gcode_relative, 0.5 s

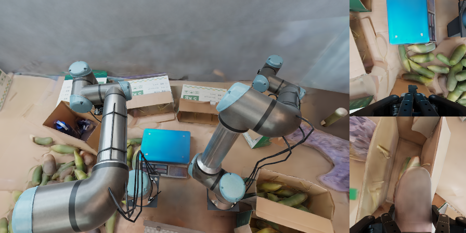R 559 -435 323, 1 -2 -100, -56 83 -2, 62. L 340 417 452, 0 0 -100, -99 11 0, 1. Camera -160 30 1272, 51 3 -86, 4 -100 -1

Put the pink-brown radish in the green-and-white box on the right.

T1 G91 G1 X-6.1 Y-14.4 Z0.4 A0.3 B0.1 C-3.2 S21.7
T2 G91 G1 X0.0 Y0.0 Z0.0 A0.0 B0.0 C0.0 S0.2
